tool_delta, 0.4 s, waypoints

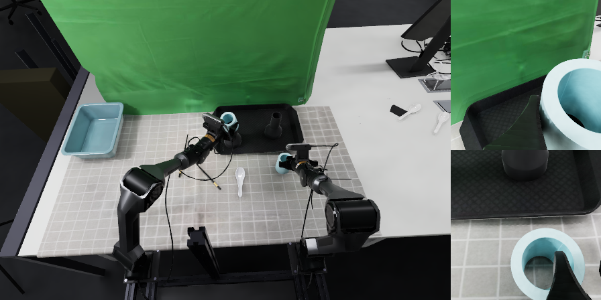R 259 855 509, -1 69 73, 100 0 2, 31. L -6 763 635, 53 18 83, 84 0 -54, 63. Camera 950, -2 84 54, 100 2 0

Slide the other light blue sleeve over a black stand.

R495491465501500500512 L500500499500500500460
